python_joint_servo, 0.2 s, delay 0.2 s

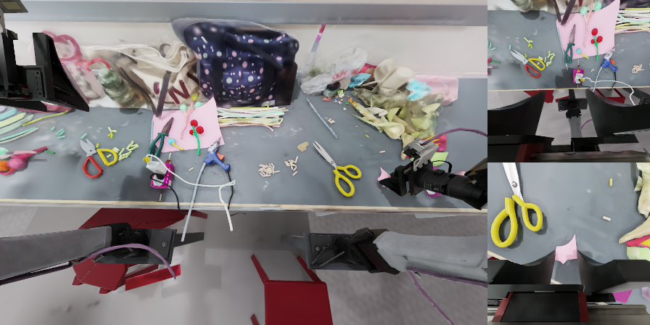R joints -56 91 49 -40 -40 -86, 221 -502 43, 59 27 -76, 50 -86 9, 47. L joints 11 84 110 -88 6 9, 270 363 317, 49 -1 -87, 1 -100 1, 87. Camera 46 -14 549, 40 2 -92, 2 -100 -1
right.servo_j([-0.983, 1.586, 0.854, -0.703, -0.697, -1.494])
right.gripper.move(0.047)
left.servo_j([0.194, 1.472, 1.926, -1.527, 0.099, 0.163])
left.gripper.move(0.087)

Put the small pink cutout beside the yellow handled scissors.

right.servo_j([-0.982, 1.680, 0.854, -0.704, -0.695, -1.492])
right.gripper.move(0.040)
